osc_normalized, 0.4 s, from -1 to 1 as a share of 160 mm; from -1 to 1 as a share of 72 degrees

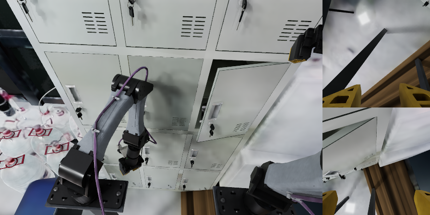R 251 -342 297, 51 -18 -84, -31 -95 2, 79. L 199 189 -308, -17 21 -96, 60 -76 -27, 35. Camera -143 25 525, 68 3 -73, 6 -100 2

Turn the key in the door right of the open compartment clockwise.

[-0.001, 0.000, 0.002, 0.002, -0.002, -0.001, -0.72, 0.243, -0.483, 0.133, 0.231, -0.141, -0.364, 0.25]
